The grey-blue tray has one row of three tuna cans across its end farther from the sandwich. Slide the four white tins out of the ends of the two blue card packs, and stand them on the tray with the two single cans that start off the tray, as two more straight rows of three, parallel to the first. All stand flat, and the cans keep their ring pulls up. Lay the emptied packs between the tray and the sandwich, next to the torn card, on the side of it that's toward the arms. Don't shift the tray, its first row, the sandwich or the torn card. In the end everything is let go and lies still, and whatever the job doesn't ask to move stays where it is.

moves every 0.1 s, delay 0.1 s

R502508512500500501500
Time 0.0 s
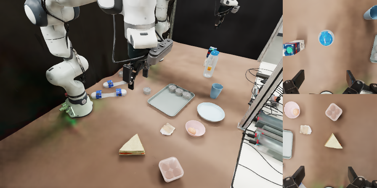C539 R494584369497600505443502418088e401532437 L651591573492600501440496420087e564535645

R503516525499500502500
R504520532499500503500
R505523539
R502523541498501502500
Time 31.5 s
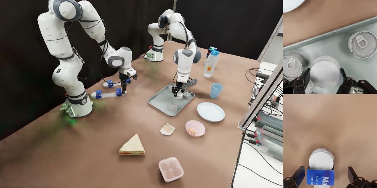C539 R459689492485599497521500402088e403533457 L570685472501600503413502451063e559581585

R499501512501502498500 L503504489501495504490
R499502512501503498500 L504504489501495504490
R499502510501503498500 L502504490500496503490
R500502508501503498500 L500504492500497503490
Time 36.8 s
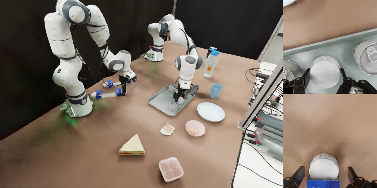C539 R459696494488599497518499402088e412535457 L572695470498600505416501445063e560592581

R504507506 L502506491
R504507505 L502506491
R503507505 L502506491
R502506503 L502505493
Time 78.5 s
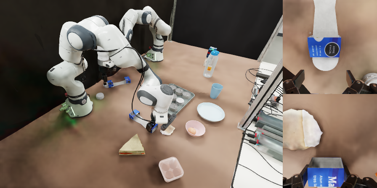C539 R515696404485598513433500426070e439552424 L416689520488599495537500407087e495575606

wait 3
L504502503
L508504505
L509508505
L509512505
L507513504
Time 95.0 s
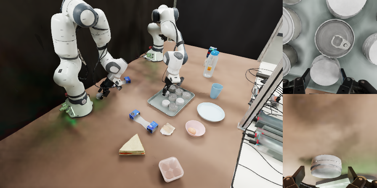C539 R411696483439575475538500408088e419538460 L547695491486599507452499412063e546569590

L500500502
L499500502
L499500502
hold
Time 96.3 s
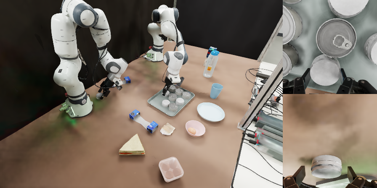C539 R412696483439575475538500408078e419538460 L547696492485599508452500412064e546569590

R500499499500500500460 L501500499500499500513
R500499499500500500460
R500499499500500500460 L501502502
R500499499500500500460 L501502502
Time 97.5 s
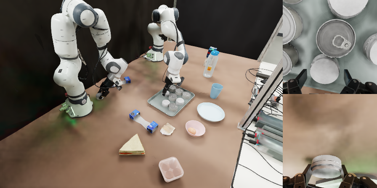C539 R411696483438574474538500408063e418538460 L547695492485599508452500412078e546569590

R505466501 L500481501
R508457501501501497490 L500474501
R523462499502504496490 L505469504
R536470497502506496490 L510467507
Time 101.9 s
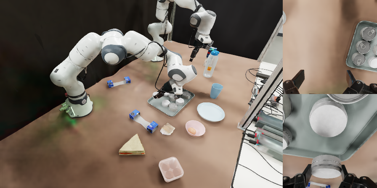C539 R525684472441577526458498409063e461574439 L602641533488599506449499414087e558537631

R516505510503505501490 L510492513500504497500
R514504510503505501490 L508493512500504497500
R511504511503504501490 L507494511500504497500
R508504511503503501490 L505495510500505498500
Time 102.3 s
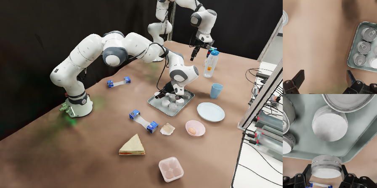C539 R528684471442577527456498410063e462577439 L603640534488599506449499414087e558537632

R506504511503503501490 L505495510500505498500
R505504511503503501490 L505496509500504498500
R505504510503503501490 L504496508500503498500
R505504508503502501490 L502496506
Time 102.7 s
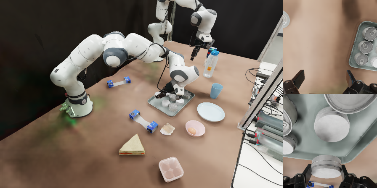C539 R529684472442576528455498411063e463578439 L604639536489599507446500416087e558537633

R504503505 L500498503
R502502503
hold
L500502498
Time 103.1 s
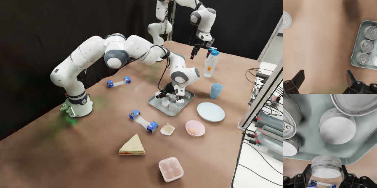C539 R530685474441575531453500412063e464580439 L605638537490599507445500416087e557536635

R499498499 L500502497
R499498499 L501501497
L501501497
L501501497
L501501497
L501501497
L501501497
L501501497
L501501497
L501501497
L501501498
L501501498
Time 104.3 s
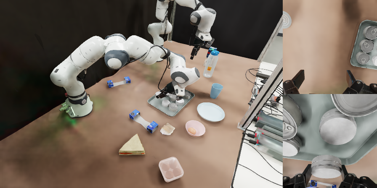C539 R530685474442575531453500412063e464580439 L604638537490599506445500417087e557536635

hold
hold
hold
hold
hold
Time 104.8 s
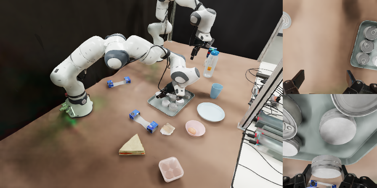C539 R530685474442575531453500412063e464580439 L605639537490599506445500417087e557536634

hold
hold
hold
hold
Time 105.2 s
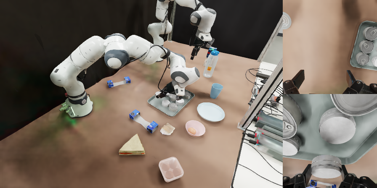C539 R530685474441575531453500412063e464580439 L605638536490599506445500417087e557536634

hold
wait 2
R501506500
R502511500500501500490
R502515500
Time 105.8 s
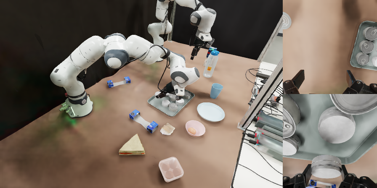C539 R529685474441575531453499412063e464580439 L605638536490599506445500417087e557536634

R503519501
R504522502
R505523503
R506520504
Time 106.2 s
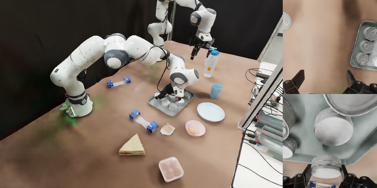C539 R528688473441575531453499412063e464580439 L605638536490599506445500416087e557536634

R507520503
R507520503
R508518503
R508519503
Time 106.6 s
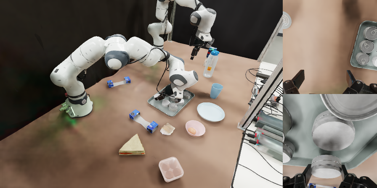C539 R528690473441574531452499412063e464581439 L605639537490599507445500416087e557536634

R508519503
R508517503
R508515503
R508513503
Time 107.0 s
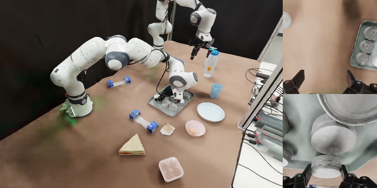C539 R528692473441574531452499412063e465582439 L605638537490599507445500416087e557536634

R509512503
R509512503
R508511502
R507508502
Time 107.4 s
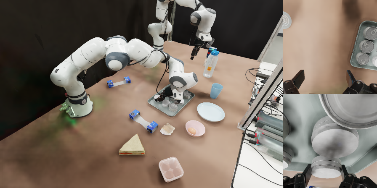C539 R529693474441575531452499412063e465583439 L605638537490599507445500416087e557536634

R505505500
R503501499
R501499499
R499499499
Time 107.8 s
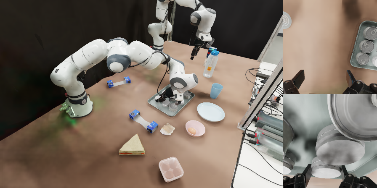C539 R530695474442575532452500412063e466586440 L605638537490599507445500416087e557536634

R498499499
R498499499
R498499499
R498499498
R498499498
R498499498
R498499498
R498499498
R498499499
R498499499
R498499499
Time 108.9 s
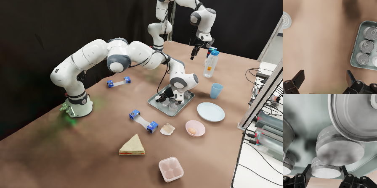C539 R530696474442575531453500412063e466586440 L605638537490599507445500416087e557536634

R499499500
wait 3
R499499500500500500517
R499499500500500500517
R499499500500500500517
R500499500500500500511
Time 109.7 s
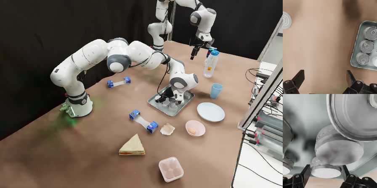C539 R530695474441575531453500412074e466586440 L605638537490599507445500416087e557536634

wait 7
R500497500
R500493500
R500486500
R499479500
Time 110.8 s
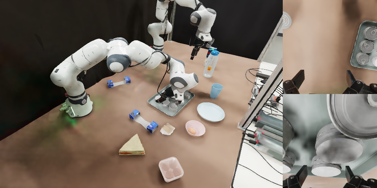C539 R530694474441575531453500412079e466585440 L605638537490599507445500416087e557536634

R492475507499498498506
R484472515498496496506
R472479525497492494508
R464487531495489491500
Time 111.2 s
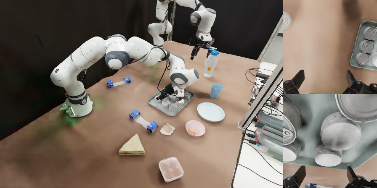C539 R530688476442576529455500411085e464580441 L605638537490599507445500416087e557536634

R462495529495488491500
R459499529495487490500
R459501527496487489500
R463502524497488490500
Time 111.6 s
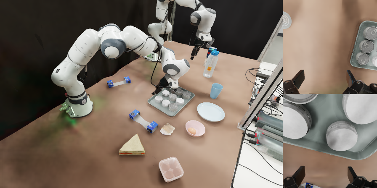C539 R521685486446582519466500406087e458568446 L605638537490599507445500416087e557536634

R462501524497488489500
R463500525497488489500
R466499523498489489500
R465498525498488489500
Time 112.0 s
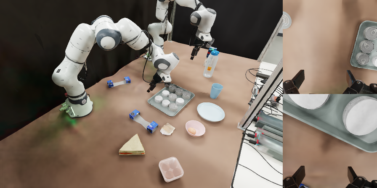C539 R511686495452587511477500403087e451559451 L605638537490599507445500416087e557536634

R464498526498487488500
R467498524498488489500
R466498525499488488500
R466498526499488488500
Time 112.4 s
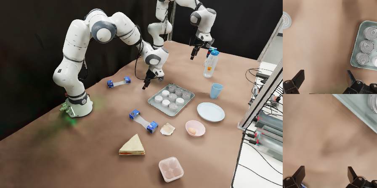C539 R501686504460591504490500400087e443552455 L605638537490599507445500416087e557536634

R469498524499489488500
R468497525500489488500
R468497527500489488500
R470497525500491488500
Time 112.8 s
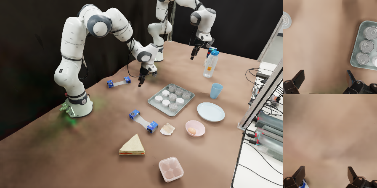C539 R491687513469595499504501400087e436547459 L605638537490599507445500416087e557536634

R469498526500491488500
R469498528501490488500
R471498526501491488500
R470499528501491488500
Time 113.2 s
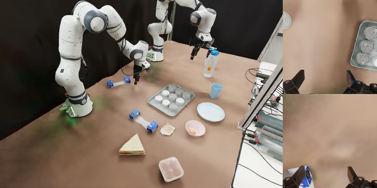C539 R481688522479598497516501401087e430544462 L605638537490599507445500416087e557536634

R471499527502491488500
R473499526502491489500
R481498518502494492500
R485498515502496493500
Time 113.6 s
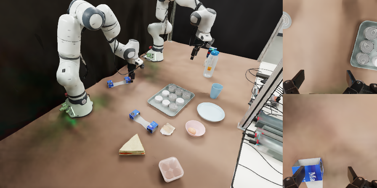C539 R472689531489599497528500404087e426542465 L605638537490599507445500416087e557536634

R489497513502497493500
R490498513502497493500
R490497513502498494500
R490497511502498495500
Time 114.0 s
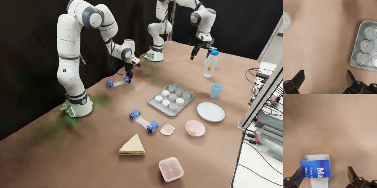C539 R468690534493600498533500406087e424542466 L605638536490599507445500416087e557536634

R492496510502499495500
R494496508502499495500
R494496508502500495500
R494495508502500496500
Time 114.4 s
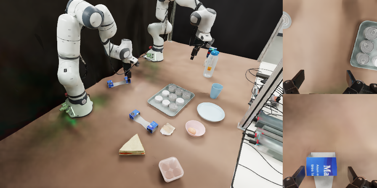C539 R465691537496600498537500407087e423542467 L605638536490599507445500416087e557536634

R495495507501500496500
R498494505501501497500
R500494504501502497500
R501494502501502497500
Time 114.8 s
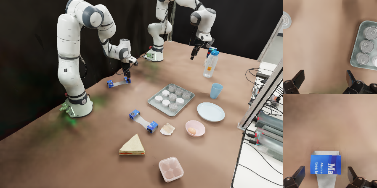C539 R464691538497600499539500408087e423542468 L605638536490599507445500416087e557536634

R502494502501502497500
R501495502501502497500
R501495501501502498500
R500497500
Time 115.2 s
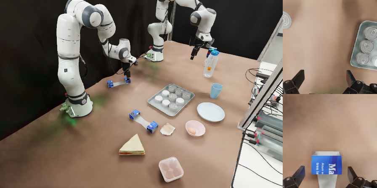C539 R464690539499600499538500407087e422541468 L605638536490599507445500416087e557536634

R500498499
hold
hold
hold
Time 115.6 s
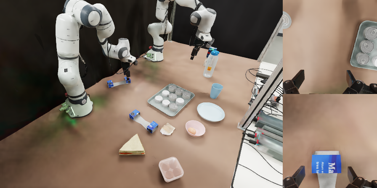C539 R464689539500600500537500407087e421541468 L605638536490599507445500416087e557536634

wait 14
R500505501500499500500
R500508502500498500500
R501512502
R502516502
R504518502
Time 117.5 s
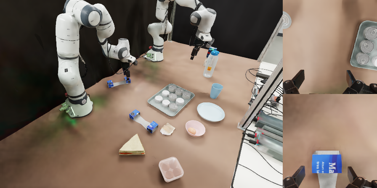C539 R464690539500600500537500407087e421541468 L605638536490599507445500416087e557536634

R505518502
R505514502
R505513504
R506512505
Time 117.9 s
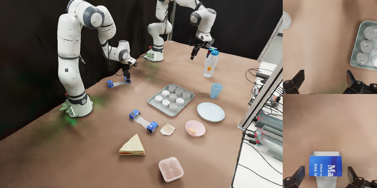C539 R463693538500600500538500407087e423542469 L605638536490599507445500416087e557536634

R507512505
R507513505
R507512505
R506510505
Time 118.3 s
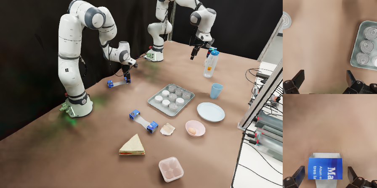C539 R464695538500600500538500407087e425543470 L605638536490599507445500416087e557536634

R506507505
R506506504
R506505504
R504505503
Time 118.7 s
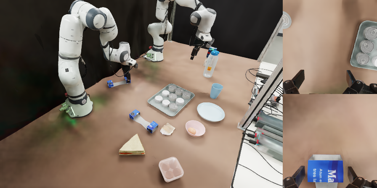C539 R464696539500600500538500408087e426544471 L605638536490599507445500416087e557536634

R502504502
R501502501
hold
hold
